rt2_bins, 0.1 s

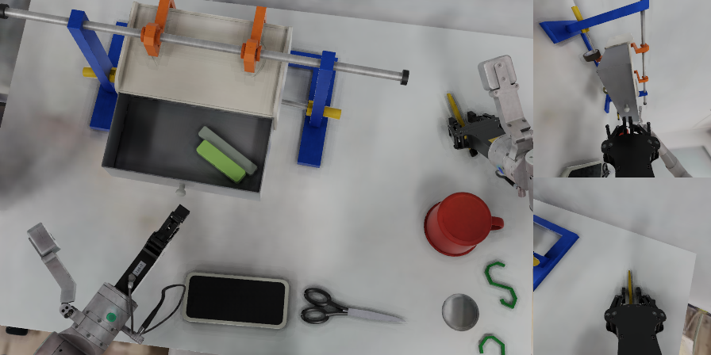R 552 -263 18, 58 28 -77, 44 -90 1, 26. L 311 162 138, 89 -44 -8, 0 -18 98, 6. Camera 129 14 1100, 25 3 -97, 13 -99 0

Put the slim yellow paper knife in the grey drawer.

0 128 128 128 128 128 128 255 128 128 128 128 128 128 235
